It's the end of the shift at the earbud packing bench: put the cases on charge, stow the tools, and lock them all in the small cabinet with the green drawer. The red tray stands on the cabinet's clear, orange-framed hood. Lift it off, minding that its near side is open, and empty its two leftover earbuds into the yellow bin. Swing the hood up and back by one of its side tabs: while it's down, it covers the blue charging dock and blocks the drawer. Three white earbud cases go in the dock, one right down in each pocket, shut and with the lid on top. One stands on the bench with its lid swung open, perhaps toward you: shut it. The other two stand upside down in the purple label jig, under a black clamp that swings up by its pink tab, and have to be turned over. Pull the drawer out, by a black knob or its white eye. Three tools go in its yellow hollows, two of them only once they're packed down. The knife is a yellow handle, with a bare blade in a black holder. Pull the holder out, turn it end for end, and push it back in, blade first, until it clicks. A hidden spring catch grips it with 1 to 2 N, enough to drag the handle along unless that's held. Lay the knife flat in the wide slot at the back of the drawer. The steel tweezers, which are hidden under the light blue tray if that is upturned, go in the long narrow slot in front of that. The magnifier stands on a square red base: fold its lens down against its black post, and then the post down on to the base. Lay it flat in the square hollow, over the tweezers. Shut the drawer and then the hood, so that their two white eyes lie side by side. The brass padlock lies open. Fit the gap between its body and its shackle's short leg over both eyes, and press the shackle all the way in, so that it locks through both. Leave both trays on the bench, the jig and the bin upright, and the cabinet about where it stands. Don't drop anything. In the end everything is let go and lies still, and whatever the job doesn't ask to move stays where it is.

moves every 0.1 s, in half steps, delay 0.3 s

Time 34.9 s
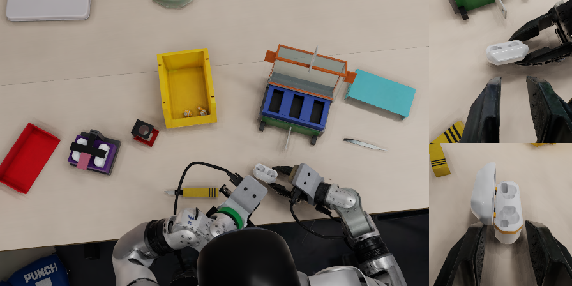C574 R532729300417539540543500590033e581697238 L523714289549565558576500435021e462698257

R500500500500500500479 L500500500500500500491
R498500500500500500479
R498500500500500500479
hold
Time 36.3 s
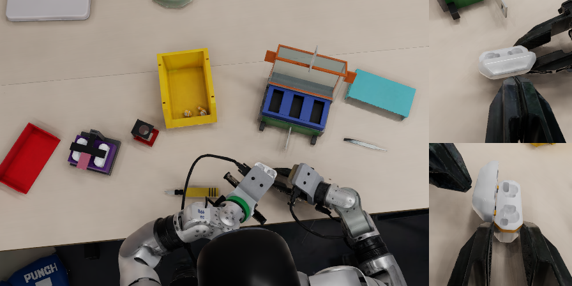C574 R532729300417539540544499590022e581697238 L528721296550566556575500434000e466699258

L507506526
L509512526
L505510517
R497500495 L500508510
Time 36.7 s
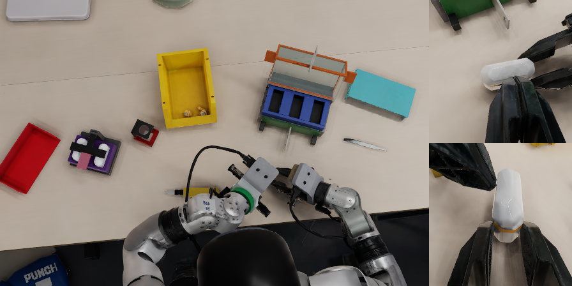C574 R532729300418539541545499590022e581697238 L530721300550566556575499434000e468697260

R494500491498494502490 L497506506
R494500491498494502490 L497506504
R494500491498494502490 L496492501
R494500491 L494480501
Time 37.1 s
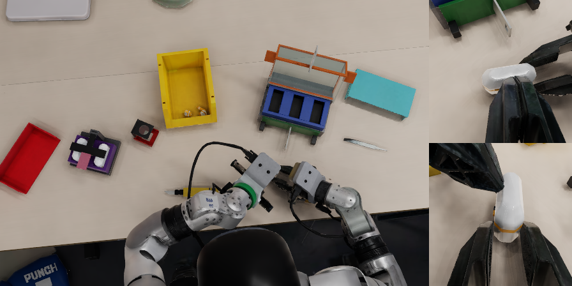C574 R533729302419540543547498588022e581697238 L531721301551565557575499434000e469697261

R494500491 L492478498
R495500495 L492474500
L493478495
R507500507 L494482491
R505500505 L492484490
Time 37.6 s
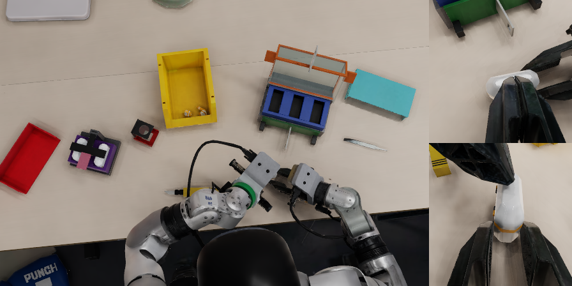C574 R531729299417539539542500591022e581697238 L530719301549566557575500434000e469697262

R505500505 L492486490
R504500503 L492488490
R504500503 L495492495
L498496498
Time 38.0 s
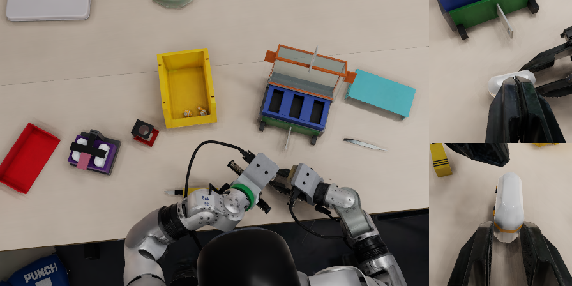C574 R532729300417539539543500590022e581697238 L529716300550565557575500434000e468696262

hold
hold
hold
hold
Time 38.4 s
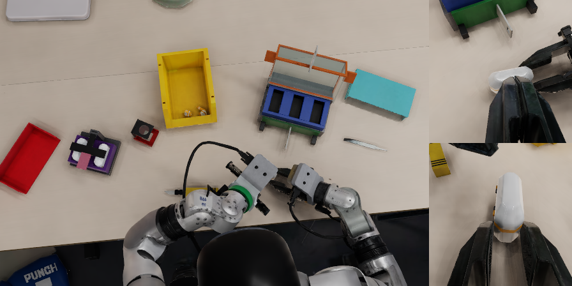C574 R532729300417540540543499590022e581697238 L528715299550565557575500434000e468696262

R500500500500500500514
R500500500500500500513
R500500500500500500510
hold
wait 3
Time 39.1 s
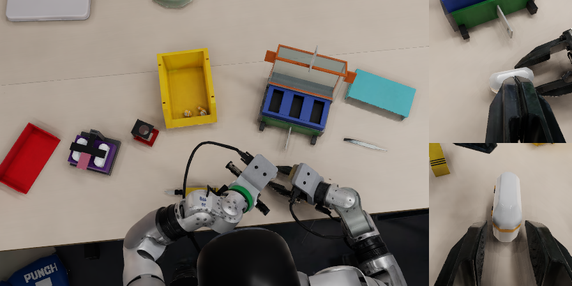C574 R532729300417540540543500590033e581697239 L528715299550565557575500434000e467696261

R493496503498500498500 L482496497
R487494506497502495500 L466492496
R482490507497500493500 L460488494
R481492504 L464486495
R483494503497498495500 L473488495
R485496501 L479490494
R488496500 L489494496
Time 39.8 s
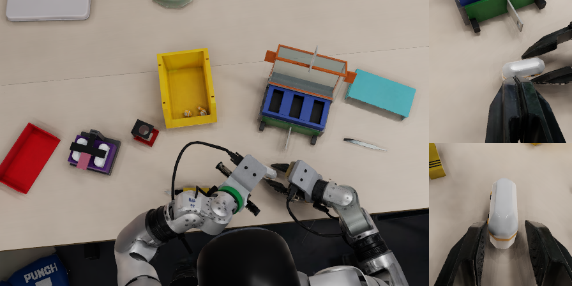C574 R531729301420544540545499590033e581696240 L521714299549565558576501435000e463696260

R488496500 L489496496
R487494502500500500500 L488496498
R485492501498500498500 L484496497
R485492501 L486496497
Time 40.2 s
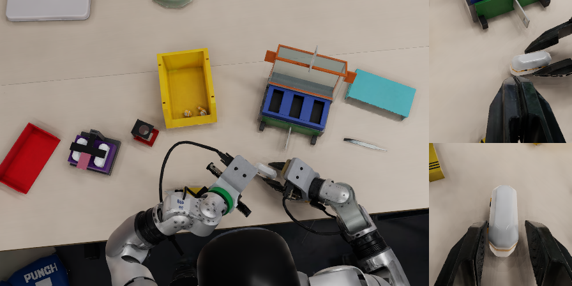C574 R530728302420545540545499589033e581696241 L518713298550565558576501434000e459695259

R485494501498498498500 L484496497
R488496500 L490496498
R490496498 L496498499
R492496498
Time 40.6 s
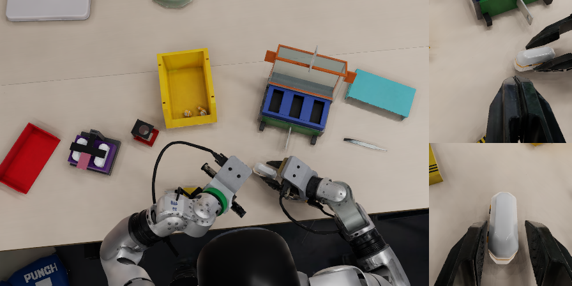C574 R528728303422548540545499589033e581696242 L515712298550565558576501434000e457694258

R494496499
R494496499
R494496499
R496496499
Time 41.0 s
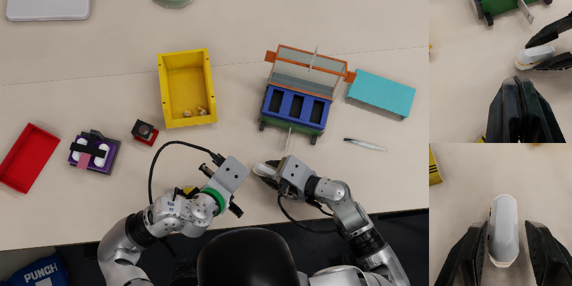C574 R528728303422548540545499589033e581696242 L515712298550565558575500434000e456694258

hold
hold
hold
R500500500500500500467
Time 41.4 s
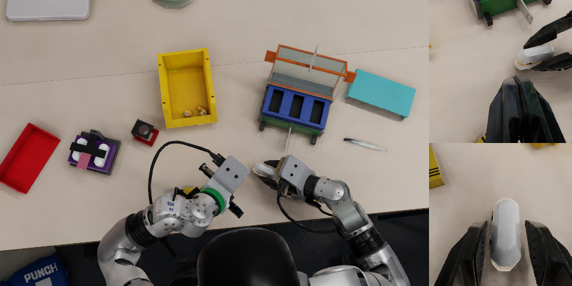C574 R527727302421547540545499589033e581696243 L515712297550565557575500434000e456694258

R500500500500500500467
R500500500500500500479
R500500500500500500479
R500500500500500500479
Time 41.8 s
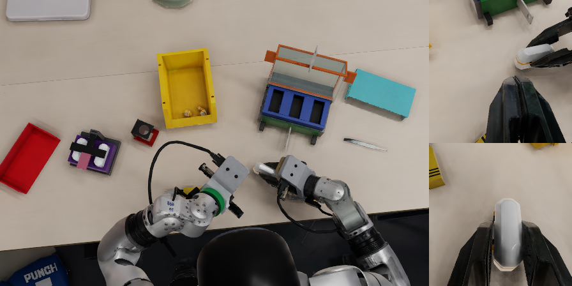C574 R527727302421547540545499589022e581696243 L515712297550565557575500434000e456694258

R502476500
R504452503500502500490
R529424518500518500490
R551412530500532502490
R566412539500542502490
R569416544502546500490
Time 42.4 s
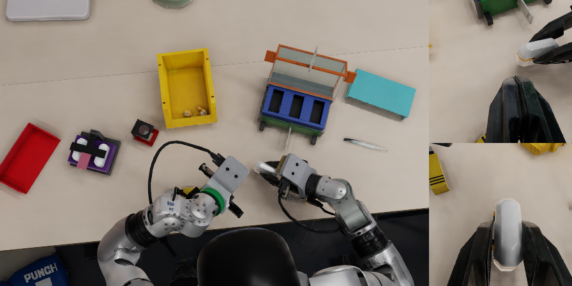C574 R529721303422548541546499589022e583694243 L515712297550565557575500434000e456694258

R566434547500548500490
R562446550500548500490
R555464551500548500490
R552478549498548500490
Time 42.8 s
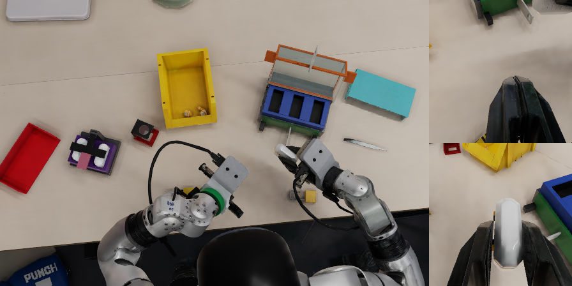C574 R539706310435547560568499574022e585692244 L515712297550565557575500434000e456694258

R547488550498550500490
R544496549498550500490
R542506549496550501490
R540510548496548499490
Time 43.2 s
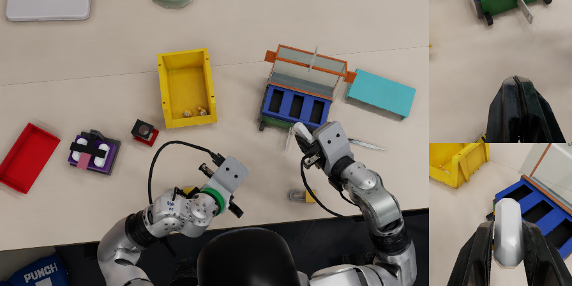C574 R547700319454546576585499552022e582694251 L515712297550565557575500434000e456694258

R534514547496548499490
R528518544496548499490e457514533
R517526540496548497490e454514528
R507526538496546497490
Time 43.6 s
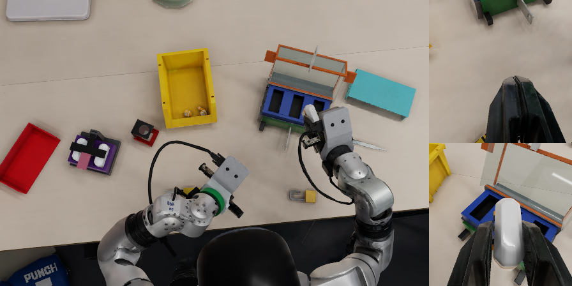C574 R552700328476545586596501527022e573699258 L515712297550565557575500434000e456694258

R491526535498544500490
R498526530498542498490
R498524522501534496490
R497516518501526496490
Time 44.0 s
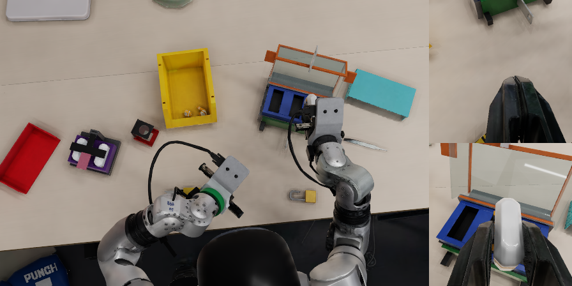C574 R552704335500548588600501500022e564702263 L515712297550565557575500434000e456694258

R491512515503518496490
R490508512503514496490
R490508510503514496490
R488506510501512496490
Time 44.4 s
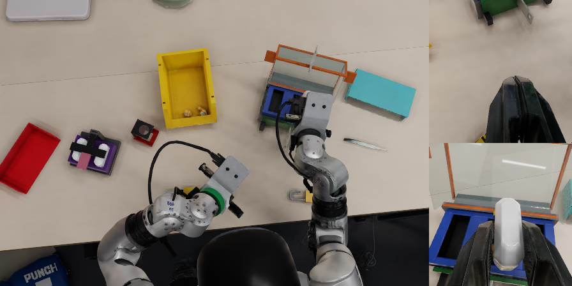C574 R552709337515549586598501483022e557703264 L515712297550565557575500434000e456694258

R488506512503512496490
R490502510503510496490
R493498507503506496490
R491494504
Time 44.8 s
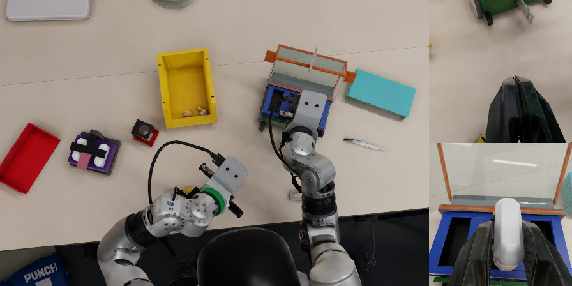C574 R551711339522549585597501474022e553704265 L515712297550565557575500434000e456694258

R493494505
R491494504
R491492504
R493492505
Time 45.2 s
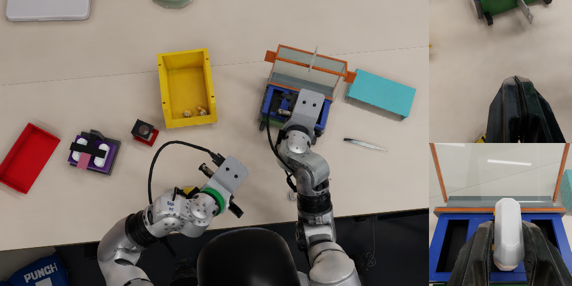C574 R551712339525549584596500471022e552704265 L515712297550565557575500434000e456694258

R495494503
R496498501
hold
hold
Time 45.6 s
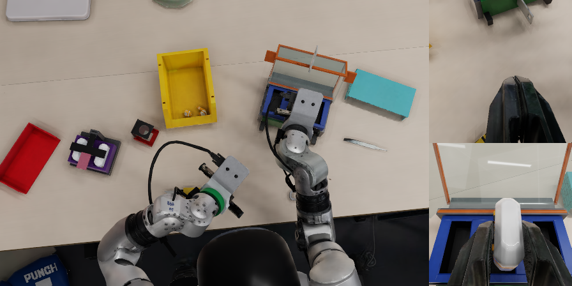C574 R550711339525548584596500472022e552704265 L515712297550565557575500434000e456694258

hold
hold
R498508500
R498516500500500498490
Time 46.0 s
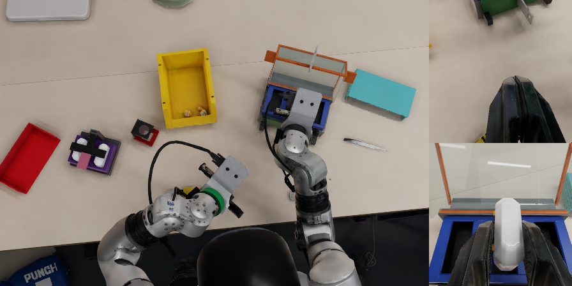C574 R550711340525547584596500472022e552704265 L515712297550565557575500434000e456694258

R498518498
R498520498
R500518498
R500518498
R500518498
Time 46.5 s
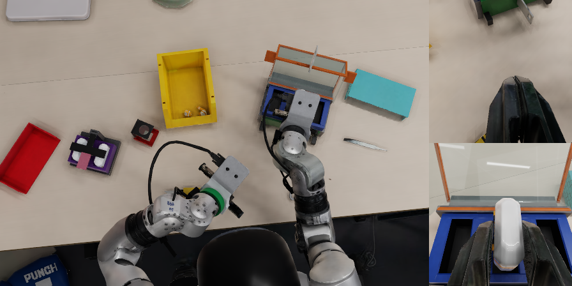C574 R549713340526547585596499471022e552704264 L515712297550565557575500434000e456694258

R500518498
R502518498
R502512498
R502506498
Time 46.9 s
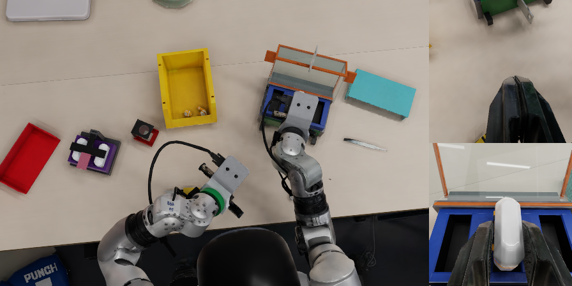C574 R549716340526547585596499471022e552705263 L515712297550565557575500434000e456694258

R502504498
R502504498
hold
hold
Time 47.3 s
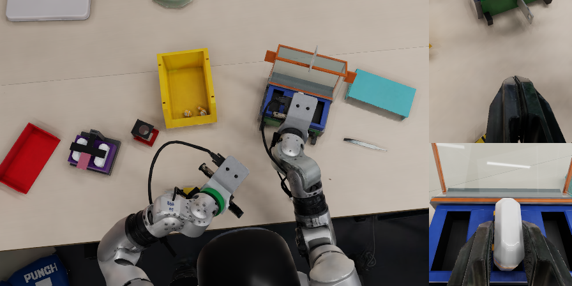C574 R549717339526547585596499472022e552705263 L515712297550565557575500434000e456694258

hold
R500502498500500498514 L500500500500500500524
R500500500500500498512 L500500500500500500524
R500500500500500500509 L500500500500500500517
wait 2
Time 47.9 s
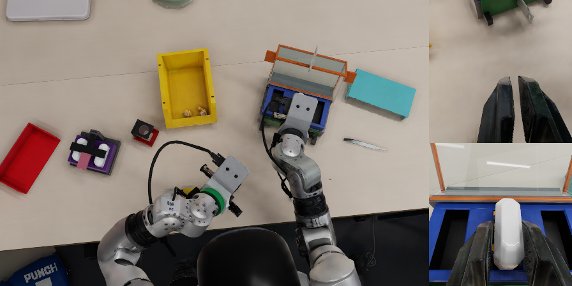C574 R549717339526547585596498472032e552705262 L515712297550565557575500434021e456694258

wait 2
R498480500 L505504507
R498462500 L507506516500498500500
R512442510496492497500 L511510527502494500500
R528436522491484496500 L514512531502492500500
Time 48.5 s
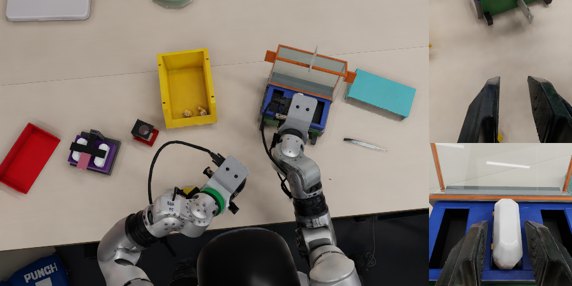C574 R549717339526547585596498472032e553704264 L515712297550565557575499434023e457694258

R527456517489484496500 L512510525502494500500
R535470507482478497500 L514512531502492500500
R548478503477472494500 L518514542504490501500
R564478494475466491500 L525518552504488501500
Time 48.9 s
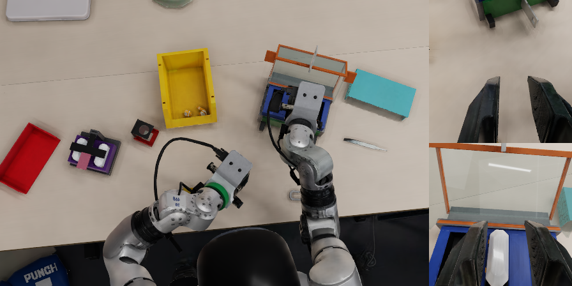C574 R553705343522547585597494478032e556700270 L517714301549565558577499437023e460695259

R561494481473462493500 L524520556504488501500
R559504469473460493500 L522522555504486501500
R557508466473462493500e608420458 L524522556504486501500
R547514466473460495500e592414455 L522522555504488501500
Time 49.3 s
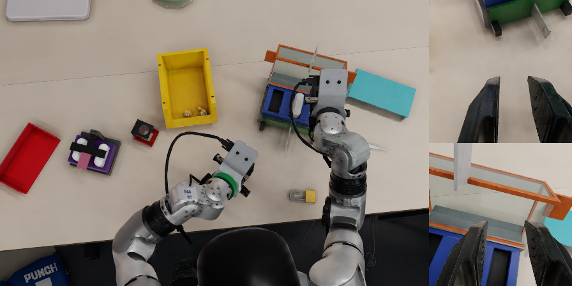C574 R564700343511557582599485498032e568690273 L521718309545565561581499442023e464695262

R538518471474460497500 L520520555504488501500
R532522473476462497500 L519518550504488501500
R541518477479466492500 L520516547504490501500
R537518479481466490500 L516512542504490503500
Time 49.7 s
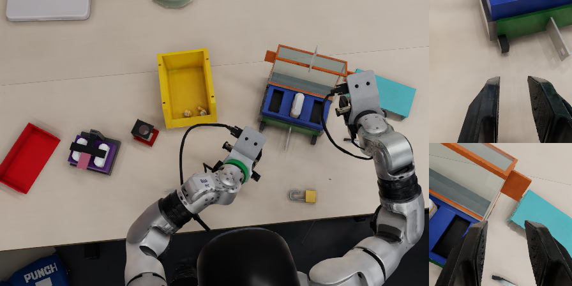C574 R574703336495570571595481525032e584677267 L525722318540565565586499448023e471694265

R539522479480466488500 L513510539504492503500
R536522480482466488500 L516506532504494501500
R536522480482468486500 L513506527504496501500
R532524482482468486500 L509500518
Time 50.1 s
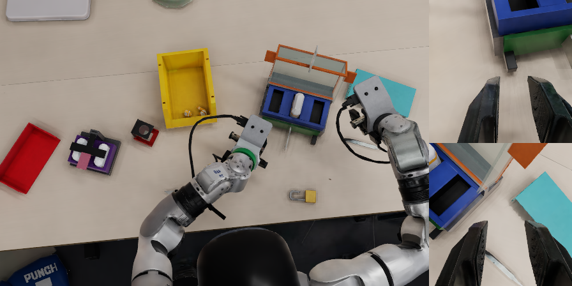C574 R579707331484580558585481549032e589668263 L528725325536565567589499454023e477692267

R532522484482468486500 L506494509
R532526482480466486500 L507492505
R530530479478466486500 L507490503
R530530479481466484500 L507490503
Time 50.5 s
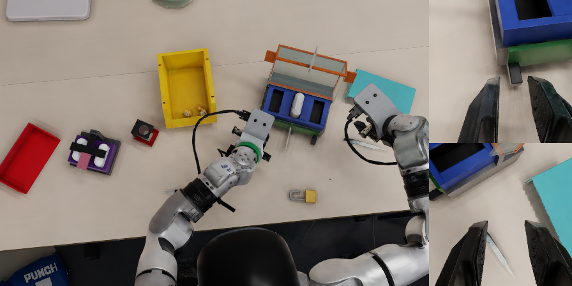C574 R582712327478588543571484569032e589666264 L528727328533565568590499457023e480691268

R533532478481468484500 L507488503
R530526479482470486500 L508490502
R528522483484474489500 L506494501
R527516485486480489500 L504496501
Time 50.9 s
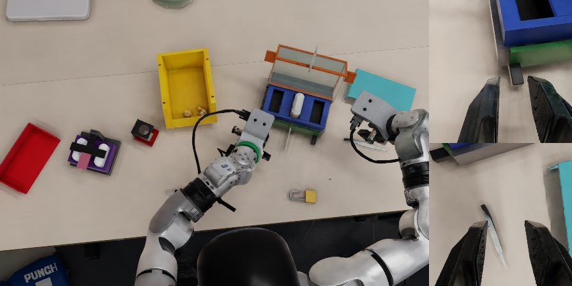C574 R585719323477594526552489585032e587668267 L528727328533565569590500456023e480691268

R522508490493490493500
R520506492495494495500
R518506493495492495500
R518508493493492495500
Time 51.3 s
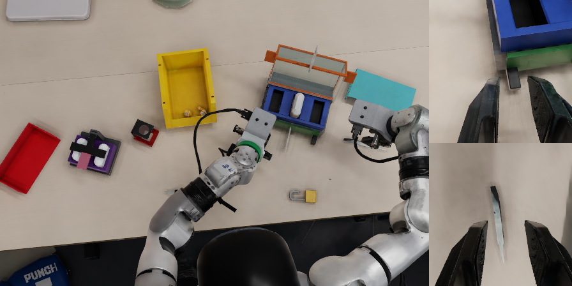C574 R587723321479597513537495593032e584670270 L529726328534564569590501456023e480691268

R518508493493490495500
R518508491493490495500
R518504493495494495500
R515500497
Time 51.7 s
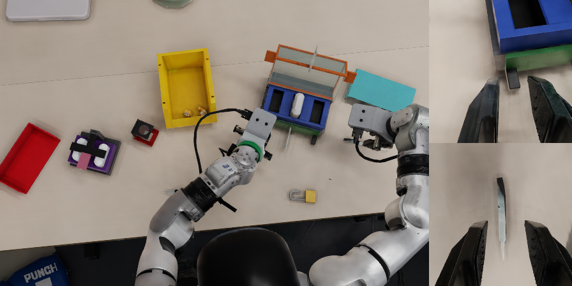C574 R588725319481598508530498595032e583671272 L529726328534564569590501455023e480691268

R510496500
R508496500
R508496502
R510496500502506500500
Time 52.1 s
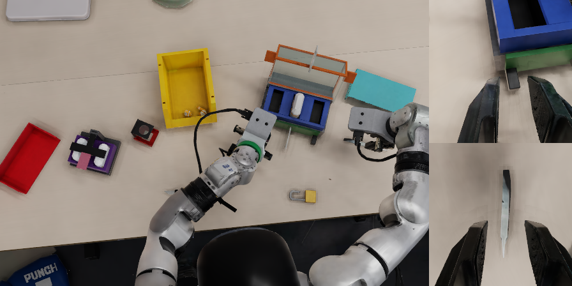C574 R589726319483598504526501597032e581671273 L529726328534564569590501455023e480691268

R508496500
R502496502
hold
hold
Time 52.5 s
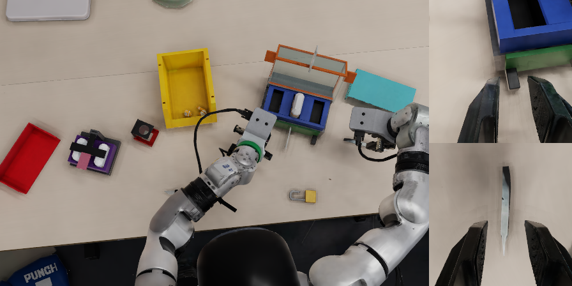C574 R590726318483598504527500596032e581671273 L529726328534564569590501455023e480691268

hold
R498512500500500500489 L500508502
R498522498500500500489 L501514504
R498520498500500500494 L501512504
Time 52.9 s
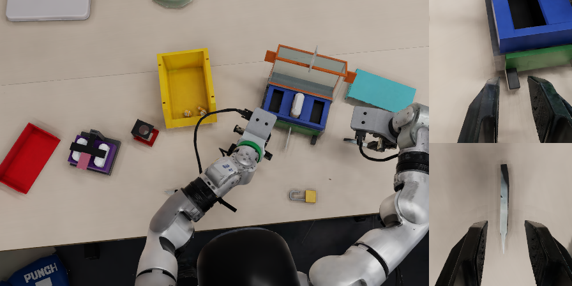C574 R590725319483598505528500596032e582671273 L529726328534564569590501455023e481691268

R500520500 L501512504
R500518500 L501512504
R498520500 L501514504
R502512500 L499510504
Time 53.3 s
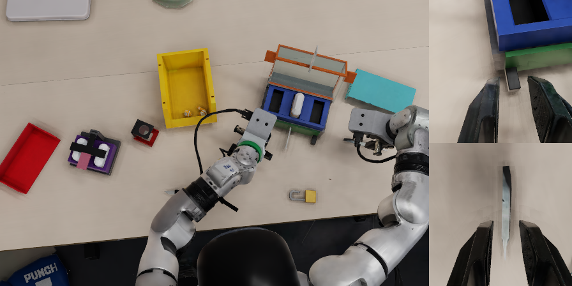C574 R589728318482598505528500596023e581673274 L530728329534564569590500455023e481691268

R500514498 L499510504
R500516498 L501510504
R500518500 L503512505
R502514498 L499510504
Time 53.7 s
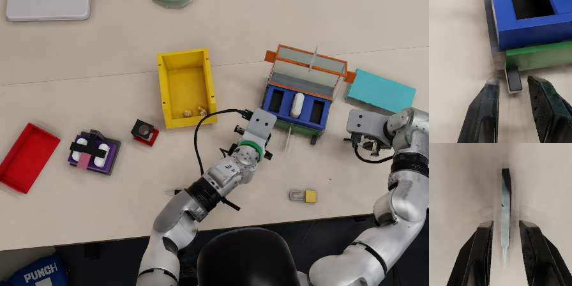C574 R589731318482598505528500596023e580674274 L530730329534564569590500456023e482691268

R504506499 L498506502
R500504498
hold
hold
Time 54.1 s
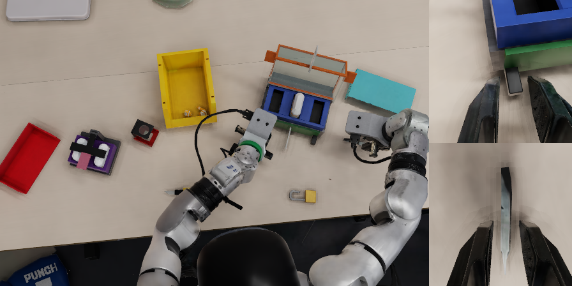C574 R589733319482598505529500596023e579675275 L530731330534564569590500456023e483691268

hold
hold
hold
hold
hold
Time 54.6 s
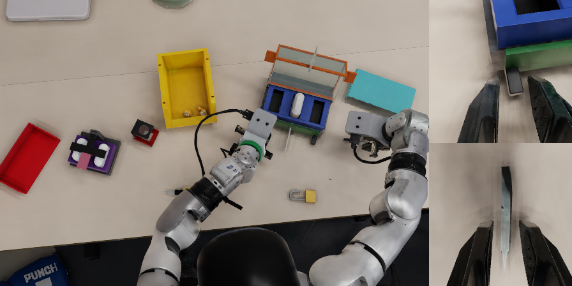C574 R589733319482598505528500596022e579675275 L530731330534564569590501456023e483691268

L500500500500500498477
L500502500500500498477
L502500500500500498488
L500500500500500500488
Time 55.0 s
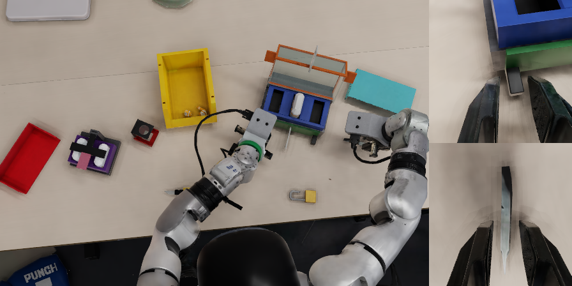C574 R589733319483598505528500596022e579675275 L530731330534564569590501456014e483691268

L500502500500500500488
L496502481
L489502463
R500504498 L487500442
R500504498 L486498434
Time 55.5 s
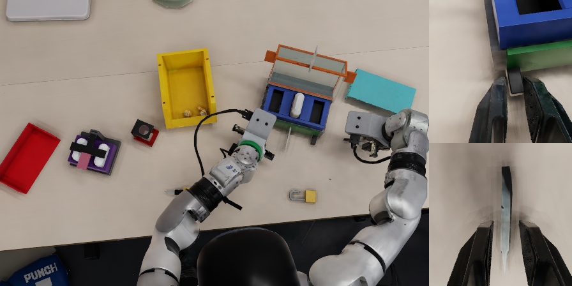C574 R589733319483598505528500596022e579675275 L530731330534563570590500456014e482692267

R500504498 L488498433
R500504498 L486500434
L492498456
R500504498 L491500460
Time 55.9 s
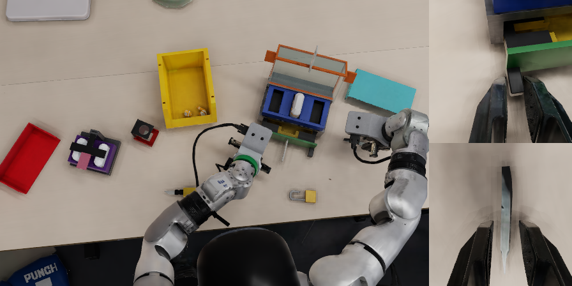C574 R589733319483598505528500596022e579675275 L527731320534562570590500456014e476697262

R500504498 L491502462
R500504498 L493500460
R500504498 L494500468
R498504498 L495502475
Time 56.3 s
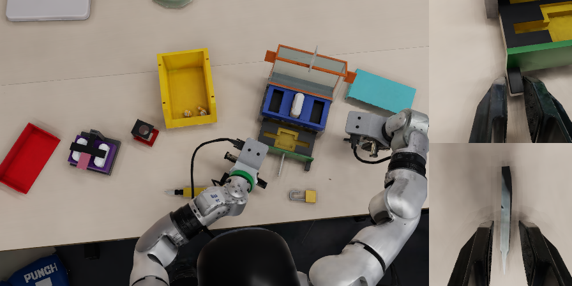C574 R589733319483598505528500596022e579675275 L525731313534562570590501456014e472701258

R498504498 L496502477
L496502479
R500504498 L496502479
R500504498 L496500477
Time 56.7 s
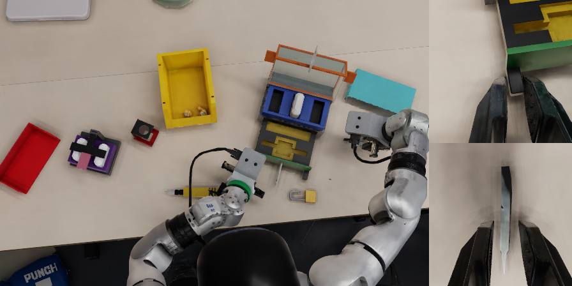C574 R589733319483598505528500596022e579675275 L524731308534562570590501456014e470702255

R500504498 L496502479
R498504498 L499500484
R500504498 L502500490
R500504498 L502502492
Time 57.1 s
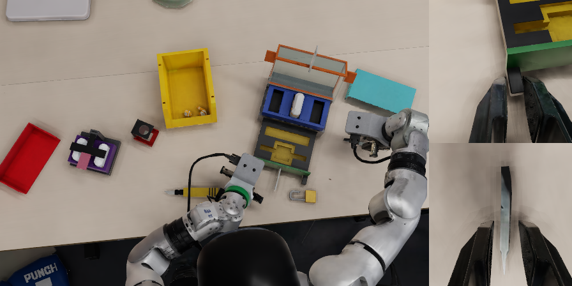C574 R589733319483598505528500596022e579675275 L523731305534563570590501456014e469703253

R500504498 L501502494
R498504498 L501502494
R498504498 L501502494
R500504498 L501502494
